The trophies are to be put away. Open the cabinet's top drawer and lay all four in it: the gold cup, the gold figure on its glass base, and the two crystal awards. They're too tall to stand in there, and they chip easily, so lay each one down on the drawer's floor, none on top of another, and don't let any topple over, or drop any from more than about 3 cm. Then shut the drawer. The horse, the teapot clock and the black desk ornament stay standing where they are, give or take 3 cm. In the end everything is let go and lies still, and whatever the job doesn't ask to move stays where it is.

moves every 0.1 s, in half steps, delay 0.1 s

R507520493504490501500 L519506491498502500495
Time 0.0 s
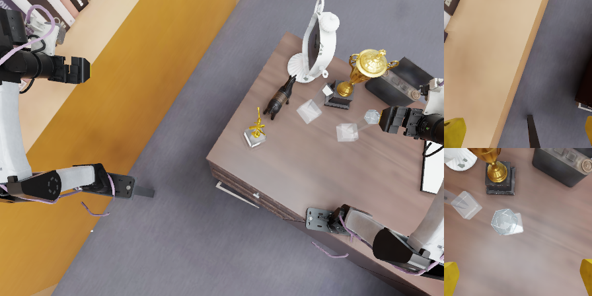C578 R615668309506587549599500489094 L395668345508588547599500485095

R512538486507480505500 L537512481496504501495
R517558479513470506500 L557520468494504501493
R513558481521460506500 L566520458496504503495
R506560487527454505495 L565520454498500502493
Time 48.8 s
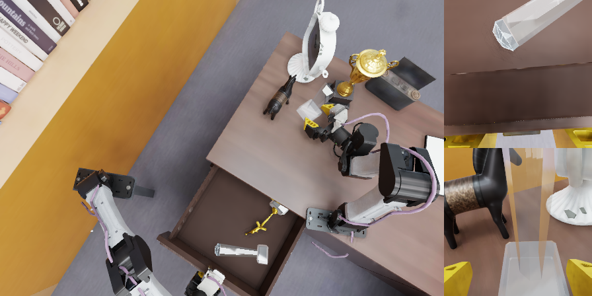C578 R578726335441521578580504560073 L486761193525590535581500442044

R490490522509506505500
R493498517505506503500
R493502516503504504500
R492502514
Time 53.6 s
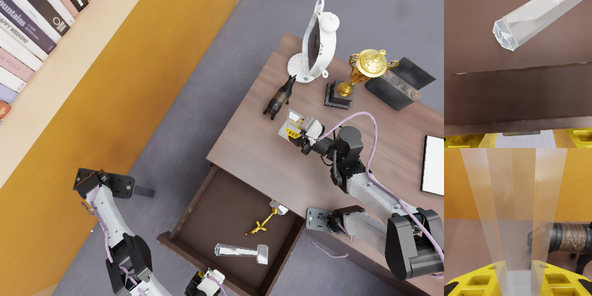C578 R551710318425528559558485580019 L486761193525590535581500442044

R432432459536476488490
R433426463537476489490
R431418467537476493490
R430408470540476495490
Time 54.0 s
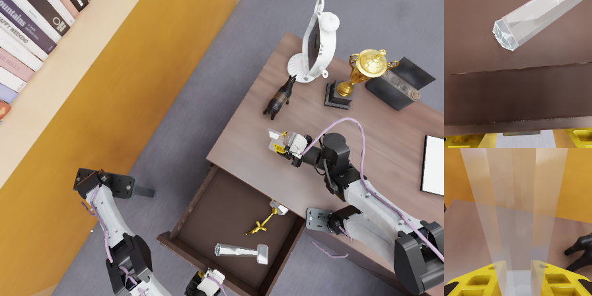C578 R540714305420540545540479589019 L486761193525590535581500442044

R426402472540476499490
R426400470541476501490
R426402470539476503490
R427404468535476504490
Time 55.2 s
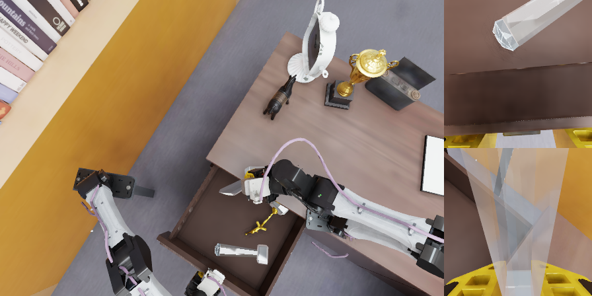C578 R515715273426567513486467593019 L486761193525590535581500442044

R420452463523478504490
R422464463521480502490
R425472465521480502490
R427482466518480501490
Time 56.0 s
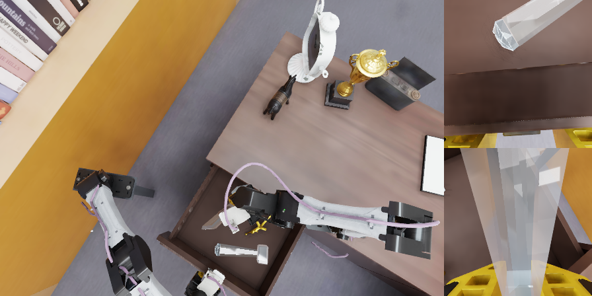C578 R506729256448585500453471583019 L486761193525590535581500442044

R442520482516478497490
R448526483515480495490
R457532485515480493490
R464538490513480492490
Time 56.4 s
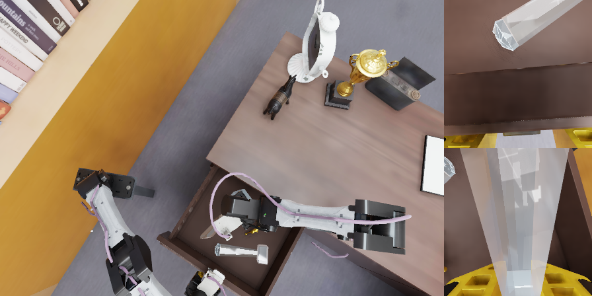C578 R504740251461592498440476576019 L486761193525590535581500442044

R470542493512480490490
R475546498512480490490
R480546501512480488490
R478526502511484496490
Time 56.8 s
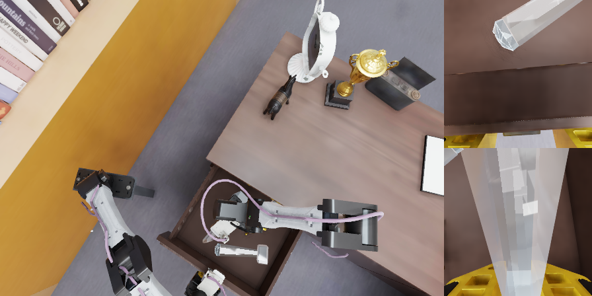C578 R505751250474597498429483569019 L486761193525590535581500442044

R483520505511484496490
R485516507511486496490
R483520509510486496490
R485512507508490497490
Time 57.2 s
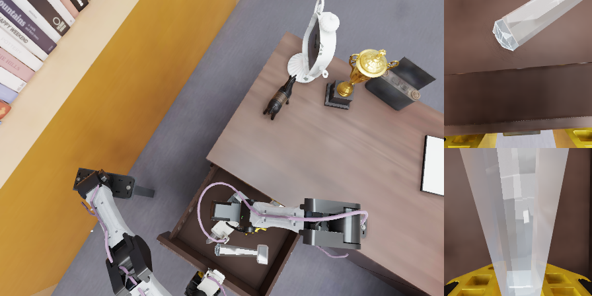C578 R506758250481598499424486564019 L486761193525590535581500442044

R491508508508490497490
R490504510508492499490
R490504512508492499490
R492504512508492499490
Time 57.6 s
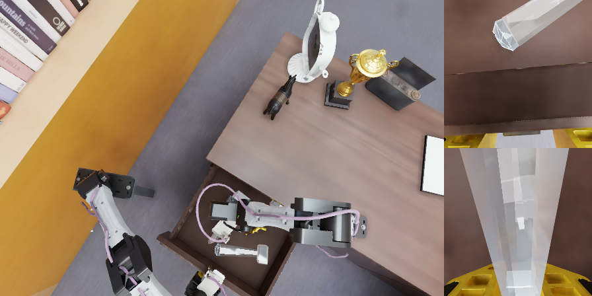C578 R506762250486599499421490560019 L486761193525590535581500442044

R492502512508494499490
R492500512508494501490
R492500514508496501490
R494502513508496499490
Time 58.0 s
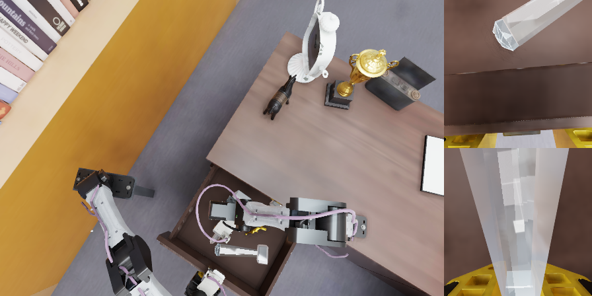C578 R507764250489599500418491557019 L486761193525590535581500442044

R492500512506496501490
R490496510506498501490
R488490510505498503490
R488488510505500503490
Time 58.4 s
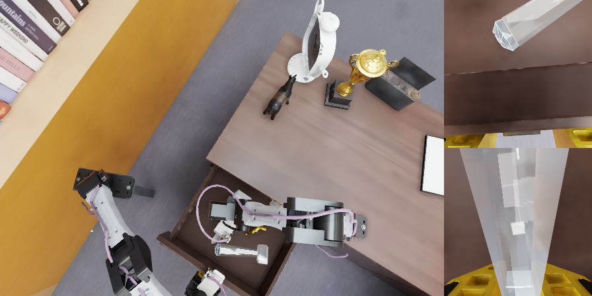C578 R508766251491600501417492555019 L486761193525590535581500442044

R488490510
R490490510
R490490510
R490490510
R490490510
R490490510
R490490510
R490490510
R492492510
R495494507
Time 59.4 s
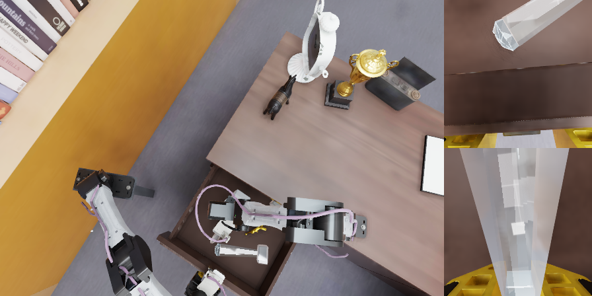C578 R507765251490599502417491555019 L486761193525590535581500442044

R501496504
R500496502
R500496502
R500496502
R500496502
R500496502
R500496502
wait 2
R498496500
R517504505503496495490
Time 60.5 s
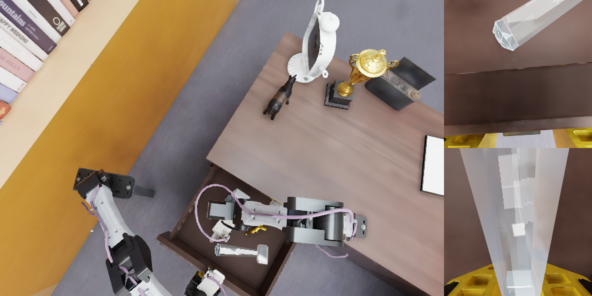C578 R506765252490599503417490555019 L486761193525590535581500442044

R536510510506494489490
R560518520511490480490
R582526526515486471490
R597530534518484464490
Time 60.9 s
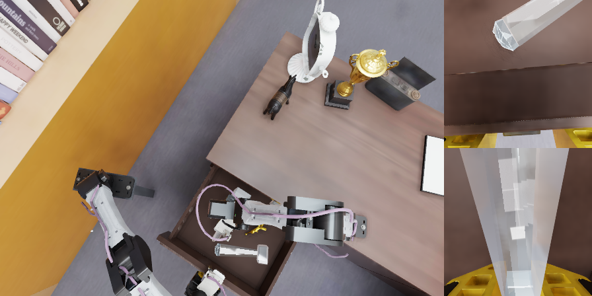C578 R508765253491600505416490553019 L486761193525590535581500442044

R602532537520482462490
R599542542522480462490
R599552544522480462490
R587562535518482466490
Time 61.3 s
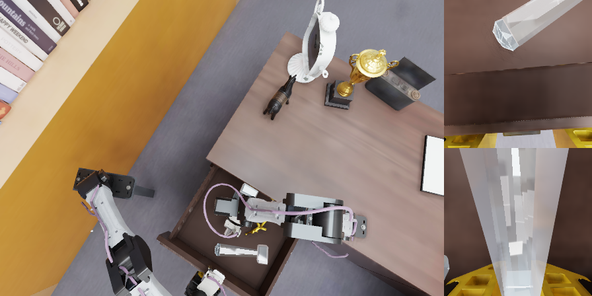C578 R517768258502599513411496546019 L486761193525590535581500442044

R574564526514486473490
R553556511507490481490
R537548502502494487490
R532538496500498490490
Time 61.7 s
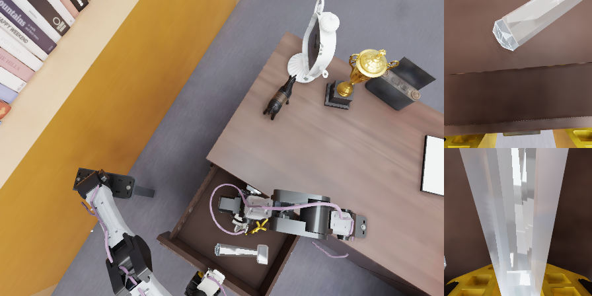C578 R525777262512598519408503540019 L486761193525590535581500442044

R535532492498498490490
R537526491498500488526
R539522491498500488526
R543518490498500486522
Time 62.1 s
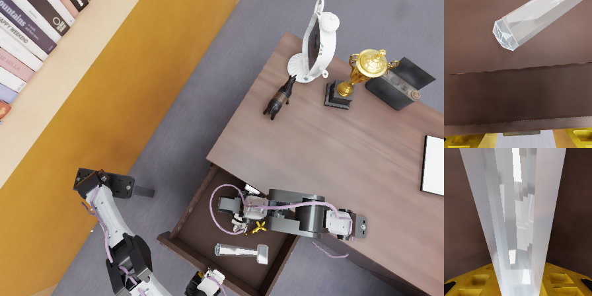C578 R524780262510598519408502540021 L486761193525590535581500442044

R543516490498500486500
R543512490498500486500
R543510490498500486500
R533472480498500486500
R523434470498500486500
R515398461500508490500
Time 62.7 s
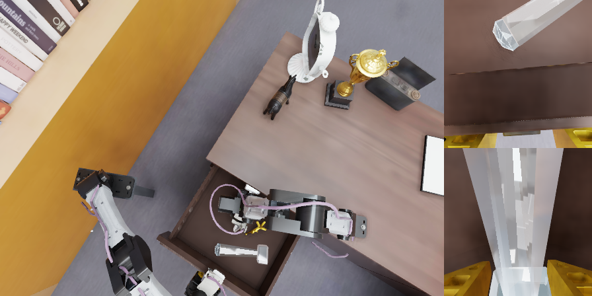C578 R524778262510598519408502539043 L486761193525590535581500442044

R512382451501516496500
R533398458504526497500
R554418470504534497500
R565432487506542499500
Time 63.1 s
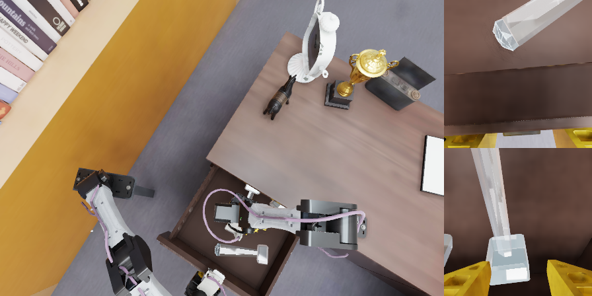C578 R517757258501598521411491544043 L486761193525590535581500442044

R568438496507548503500
R572444504507550505505
R570450508508550509505
R572460518508552509507
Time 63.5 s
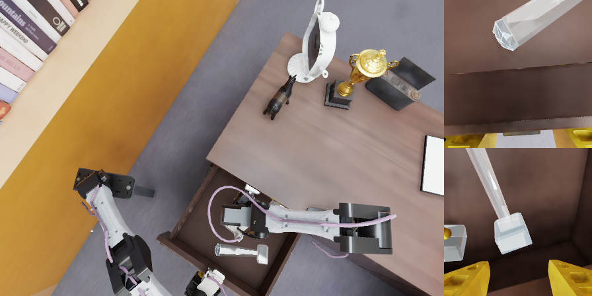C578 R519744258495597524422481559045 L486761193525590535581500442044

R574470526508552509505
R574478538508554511507
R575484544508554511505
R575488546508554513507
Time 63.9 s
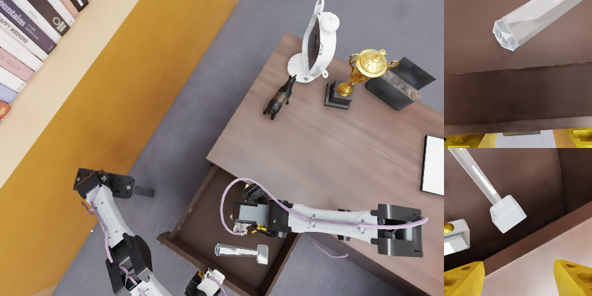C578 R526732263487594531443468576055 L486761193525590535581500442044

R571490546506552513505
R569494549507552515507
R569498549507552515505
R567502547507550515500
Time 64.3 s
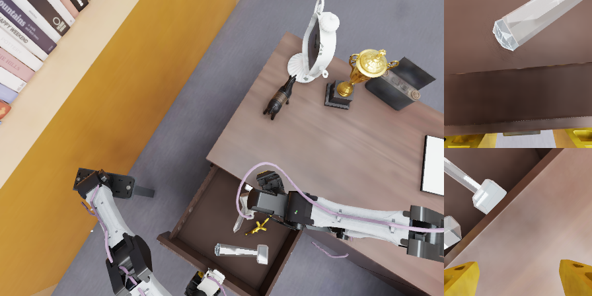C578 R534726272484591539469458585063 L486761193525590535581500442044

R565502547505550515500
R563502548505550517500
R559502548507550519500
R559502546508548521500
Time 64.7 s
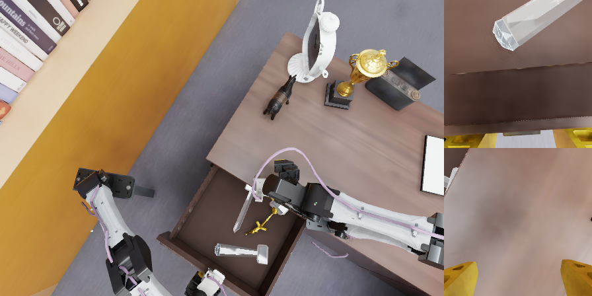C578 R543721281484587547497452588064 L486761193525590535581500442044

R555502547508548521500
R555502547508548523500
R551502548508548523500
R551502546506548525500
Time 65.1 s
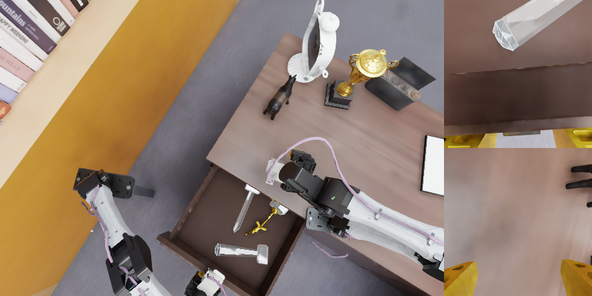C578 R551718289485582554522449583064 L486761193525590535581500442044

R551502548506548525500
R549502546509546527500
R548502544509544527500
R546502543507544529500
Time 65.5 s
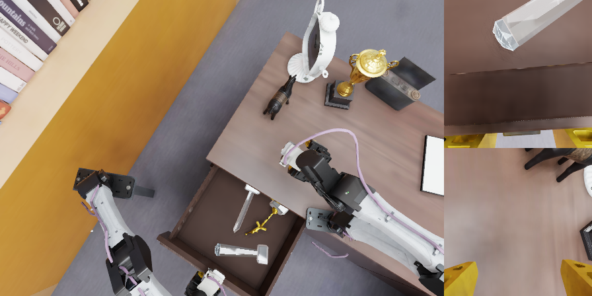C578 R561713298490576564551449569064 L486761193525590535581500442044

R544500545508544531500
R542502545508542533500
R540502544508542533500
R540502544510540535500
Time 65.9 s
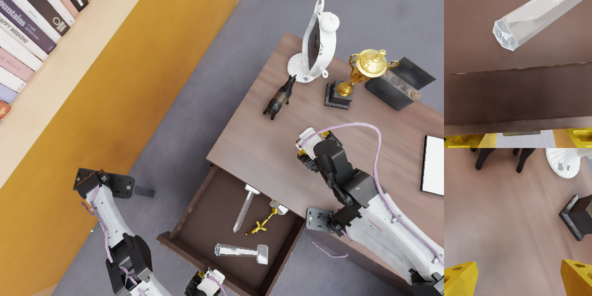C578 R571709306497571571573453550064 L486761193525590535581500442044

R538500544510540535500
R541498546512540536500
R541498548513540538500
R544496551515540538500
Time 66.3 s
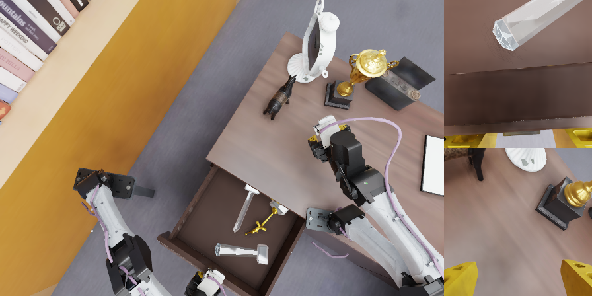C578 R581706312504565576588461528064 L486761193525590535581500442044

R542494556517538538500
R541490558521536537500
R542484564525536538500
R543482570531536537500
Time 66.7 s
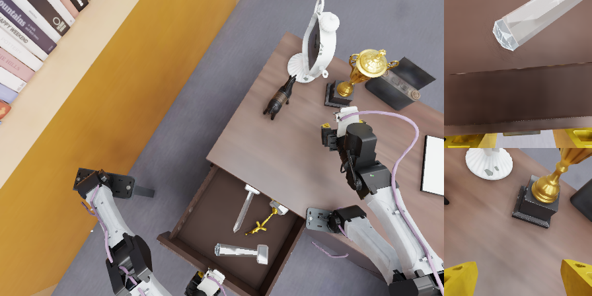C578 R591704319513561578596473505064 L486761193525590535581500442044

R546482575535534537500
R525486559529522527500
R520492557532516523500
R514498556534512518500
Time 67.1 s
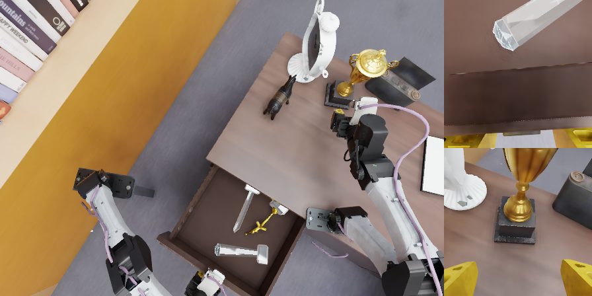C578 R600702327521553582598486485064 L486761193525590535581500442044

R518510554531512517500
R514522546528508511500
R507520541528504509500
R504516536528502507500
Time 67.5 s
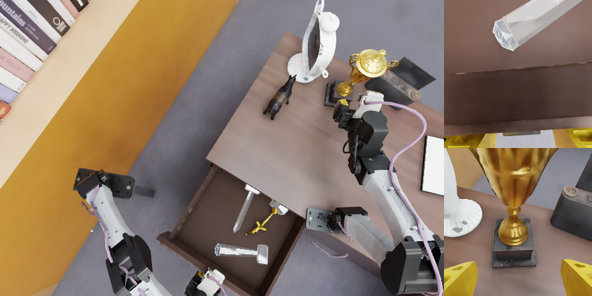C578 R603702333524543587597493477064 L486761193525590535581500442044

R501512530525500506500
R498510525523500504500
R498512523521498502500
R497518519519498503500
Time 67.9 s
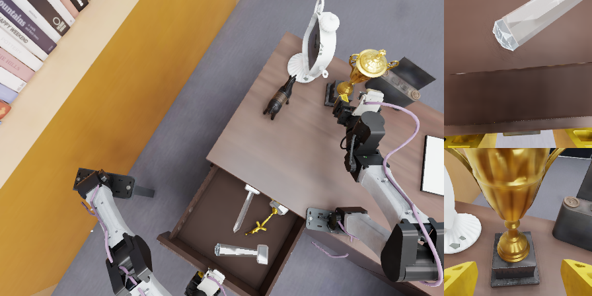C578 R604703337525535590597495475064 L486761193525590535581500442044

R498522514516498501500
R498522511514496500500
R495516507510496500500
R494514503508496501500
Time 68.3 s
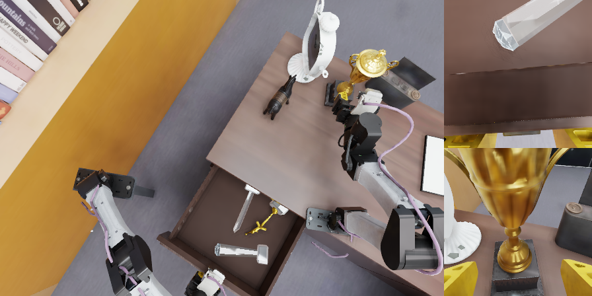C578 R605704340525528593597497474064 L486761193525590535581500442044

R492514499504496501500
R493522497
R493528495
R493528495
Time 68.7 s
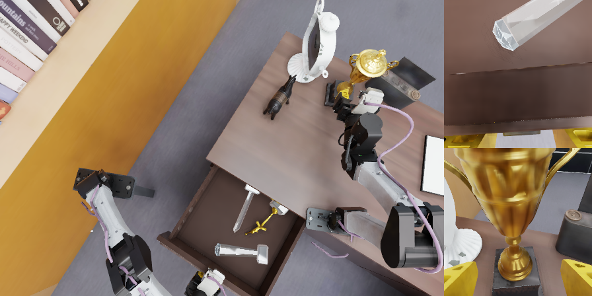C578 R605702341526525594597498474064 L486761193525590535581500442044

R493530495
R493530495
R493530495
R493530495
R493530495
R493530495
R493526495
R496512499
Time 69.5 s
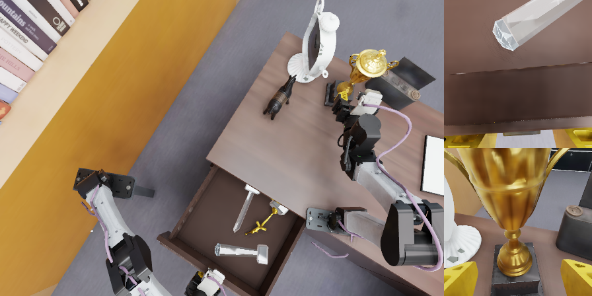C578 R605704340525525593597497474064 L486761193525590535581500442044

hold
R496498501
R498500500
hold
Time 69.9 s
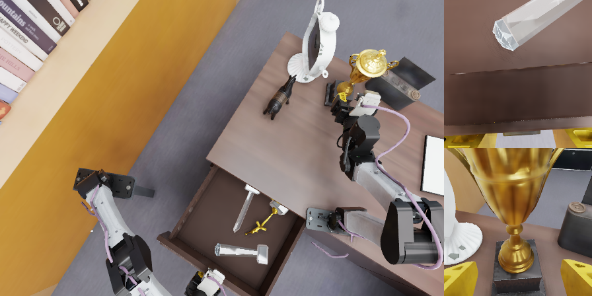C578 R604706340524526593597498475064 L486761193525590535581500442044

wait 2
R499508508506498499500
R501514516512496498500
R503522526518494497500
R504514532526492495500
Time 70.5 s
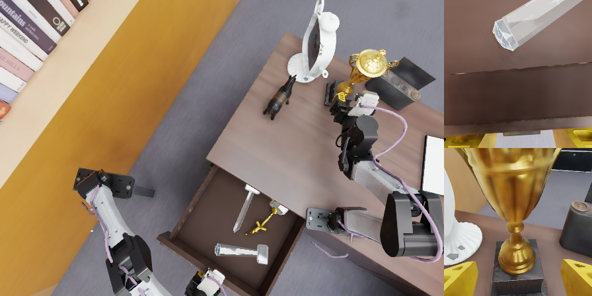C578 R604708341524525594597498476064 L486761193525590535581500442044

R505498540533492494500
R504486546540490495500
R505478550540492495500
R503468552538494495500
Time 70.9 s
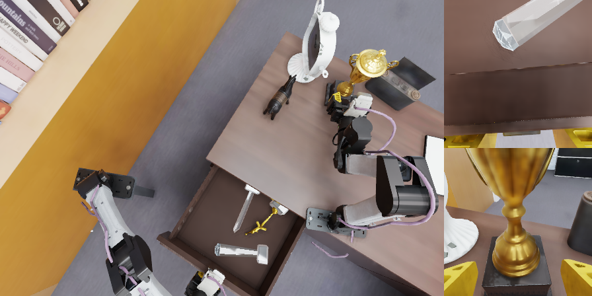C578 R606718346521519596598498479064 L486761193525590535581500442044

R502456548536496496500
R501452542530496497500
R504464534522498496500
R505478530514498498500
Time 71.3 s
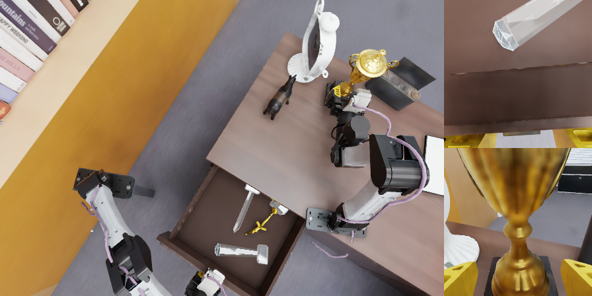C578 R606716353519506598598499481064 L486761193525590535581500442044

R504486522508498499500
R503494520
R502494522
R502496522
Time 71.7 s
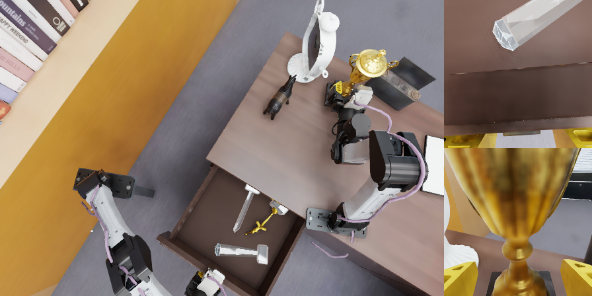C578 R607715355519503598598499481064 L486761193525590535581500442044

R503500520
R503502518502500500500
R502504514
R502500512
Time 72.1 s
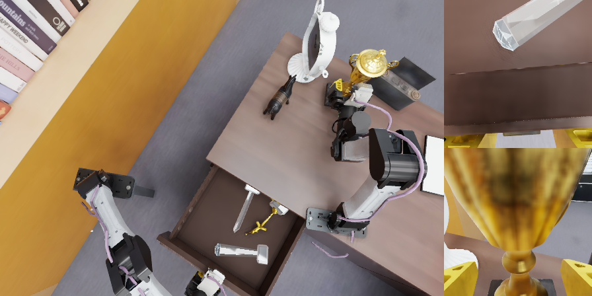C578 R607715357518502598598499482064 L486761193525590535581500442044

R501496508502500500460
R501494508502500500460
R501494508502500500460
R501498508500500500473
